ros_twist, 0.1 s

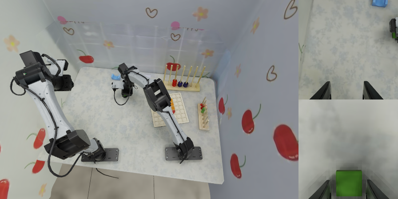R 396 120 14, -2 34 -94, 100 4 -1, 37. L 260 331 325, 51 1 -86, 1 -100 -1, 34. Camera -168 -46 914, 50 0 -87, -1 -100 -1

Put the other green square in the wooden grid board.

right_twist: {linear: {x: 0.000, y: 0.000, z: 0.000}, angular: {x: 0.00, y: 0.00, z: 0.00}}
right_gripper: {position: 0.018}
left_twist: {linear: {x: 0.000, y: 0.000, z: 0.000}, angular: {x: 0.00, y: 0.00, z: 0.00}}
left_gripper: {position: 0.033}
